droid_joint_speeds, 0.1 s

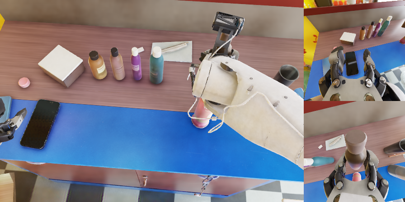R joints 34 -72 -43 -74 63 47 2, 679 -184 186, 78 -17 -61, -22 -98 -2, 56. L joints 109 -40 -115 -126 31 -2 -28, 460 347 201, 93 -27 -25, -27 -96 1, 56. Camera 222 -26 781, 44 4 -90, 8 -100 0

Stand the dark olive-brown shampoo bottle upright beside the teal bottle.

[-0.82, -0.53, 0.34, 0.41, 0.09, 0.25, -1.41, 0.87, 0.00, 0.00, 0.00, 0.00, 0.00, 0.00, 0.00, 0.53]
